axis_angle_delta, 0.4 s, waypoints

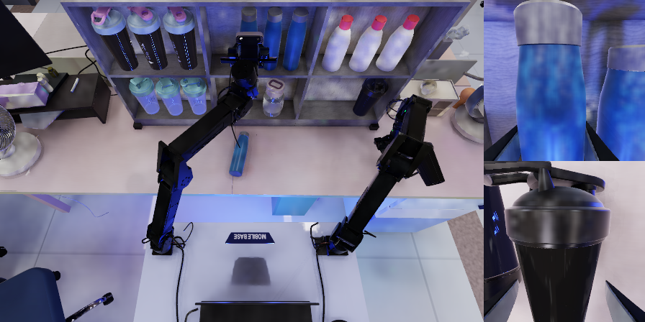R 355 -582 65, -21 -25 -95, -2 97 -25, 87. L 545 8 427, 98 -1 18, -1 -100 0, 52. Camera -162 25 952, 47 1 -88, 0 -100 -1

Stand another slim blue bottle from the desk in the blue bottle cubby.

right position: -0.1 -0.6 -1.3; rotation: -0.48 -0.83 0.27 0.8; gripper: 8.7
left position: 1.8 -0.2 -0.9; rotation: 0.13 0.97 -0.19 0.5; gripper: 1.3
